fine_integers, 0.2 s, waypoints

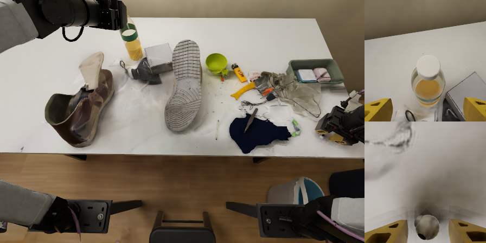R 242 -442 22, 0 1 -100, -57 -82 0, 33. L 509 209 221, 79 -15 -59, -18 -98 1, 58. Camera 57 2 542, 39 1 -92, 2 -100 -1
24179,-44245,2176,-29927,9417,89,3252,50938,20929,22121,27146,-2370,13779,5817

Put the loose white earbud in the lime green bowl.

24057,-44084,1786,-29836,9400,198,3332,50935,20926,22125,27146,-2376,13770,5808
